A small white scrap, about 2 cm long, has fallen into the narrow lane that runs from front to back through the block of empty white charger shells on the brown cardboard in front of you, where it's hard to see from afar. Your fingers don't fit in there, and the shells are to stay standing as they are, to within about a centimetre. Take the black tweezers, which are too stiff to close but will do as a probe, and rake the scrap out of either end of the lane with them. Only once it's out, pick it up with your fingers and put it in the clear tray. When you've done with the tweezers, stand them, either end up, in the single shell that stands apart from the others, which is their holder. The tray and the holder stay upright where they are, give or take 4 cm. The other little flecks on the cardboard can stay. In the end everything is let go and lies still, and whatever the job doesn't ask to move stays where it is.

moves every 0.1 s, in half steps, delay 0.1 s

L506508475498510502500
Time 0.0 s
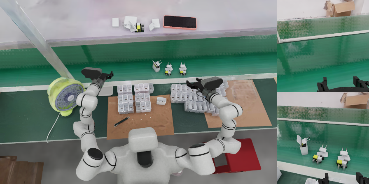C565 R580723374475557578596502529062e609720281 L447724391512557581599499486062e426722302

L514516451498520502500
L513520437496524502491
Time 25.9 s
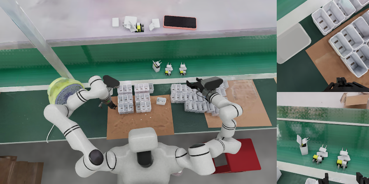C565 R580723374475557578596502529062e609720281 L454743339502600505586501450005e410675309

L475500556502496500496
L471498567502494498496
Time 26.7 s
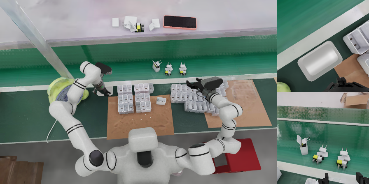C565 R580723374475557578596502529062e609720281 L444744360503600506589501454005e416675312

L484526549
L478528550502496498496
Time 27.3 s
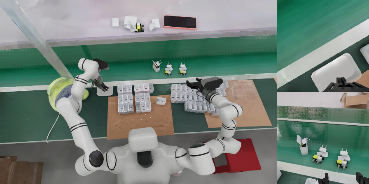C565 R580723374475557578596502529062e609720281 L440751371503600508590501456005e421677315

L496524504
L498520504
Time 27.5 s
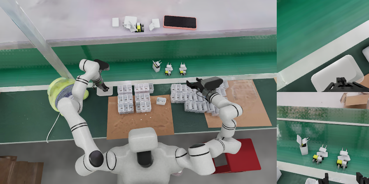C565 R580723374475557578596502529062e609720281 L440753371503600508590501456005e421678316

L500518502
L500516502
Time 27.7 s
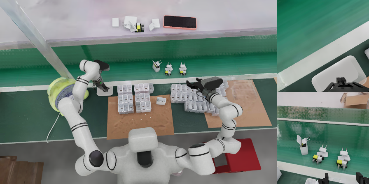C565 R580723374475557578596502529062e609720281 L440756372503600508590500456005e421680316

L498516502
L498514502500498498496
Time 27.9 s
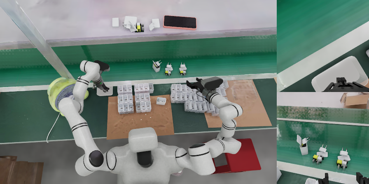C565 R580723374475557578596502529062e609720281 L440757372503600508590501456005e421680316

L498510502
L500506500
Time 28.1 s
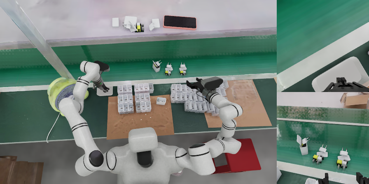C565 R580723374475557578596502529062e609720281 L439758372504600508590500456005e421681316

hold
hold
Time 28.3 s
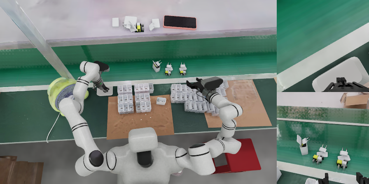C565 R580723374475557578596502529062e609720281 L439758372504600508590500456005e421681316

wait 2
L500500500500500500514
L500500500500500500513
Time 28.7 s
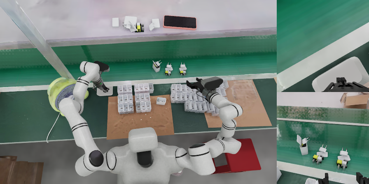C565 R580723374475557578596502529062e609720281 L439758372504600508590500456006e421681316

L500500500500500500510
hold
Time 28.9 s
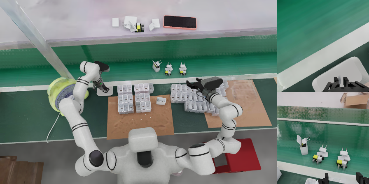C565 R580723374475557578596502529062e609720281 L439758372504600508590500456016e421681316

hold
hold
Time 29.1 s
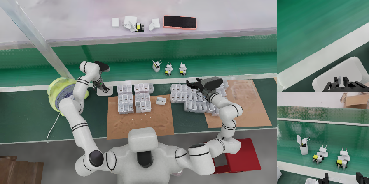C565 R580723374475557578596502529062e609720281 L439758372504600508590500456017e421681316

hold
L502470496
L501440490
L502414482502500500520
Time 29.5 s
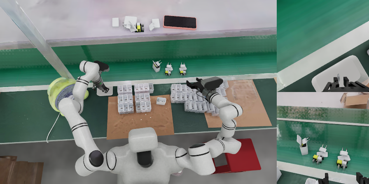C565 R580723374475557578596502529062e609720281 L440755371504600507590500456017e421679315

L500404472502500502520
L497408468502502502537
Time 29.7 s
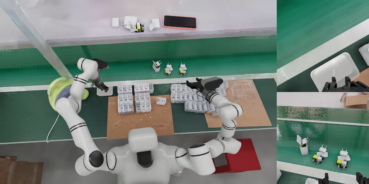C565 R580723374475557578596502529062e609720281 L440744368504600508590500457035e419674314

L499416466502500500527
L498452480500500500516
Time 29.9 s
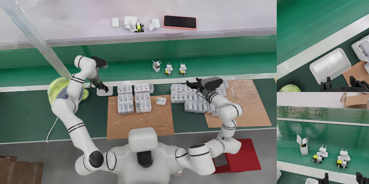C565 R580723374475557578596502529062e609720281 L441735364504600508590500457059e418670313

L496484494
hold
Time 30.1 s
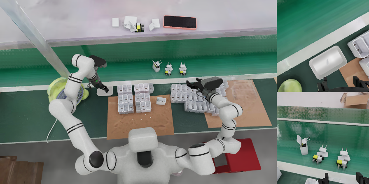C565 R580723374475557578596502529062e609720281 L440733364504600508590500456061e418668312

hold
hold
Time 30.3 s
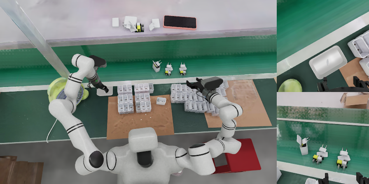C565 R580723374475557578596502529062e609720281 L440733364504600508590500456061e418668312

hold
hold
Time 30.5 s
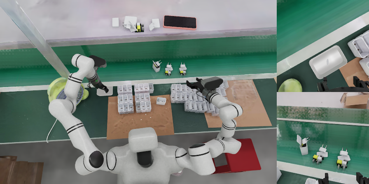C565 R580723374475557578596502529062e609720281 L440733363504600508590500456061e418668312

hold
hold
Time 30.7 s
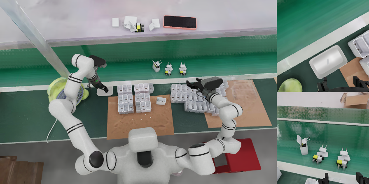C565 R580723374475557578596502529062e609720281 L440733363504600508590500456061e418668312

hold
hold
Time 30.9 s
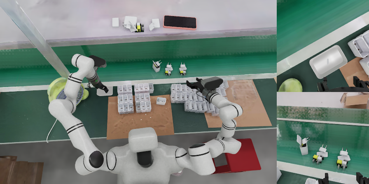C565 R580723374475557578596502529062e609720281 L440733363504600508590500456061e418668312

hold
hold
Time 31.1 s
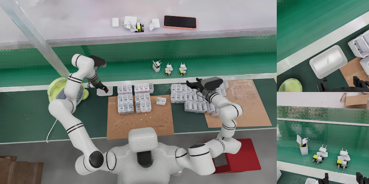C565 R580723374475557578596502529062e609720281 L440733363504600508590500456061e418668312

hold
hold
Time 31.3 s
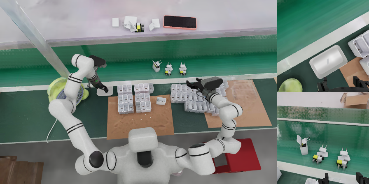C565 R580723374475557578596502529062e609720281 L440733363504600508590500456061e418668312

done
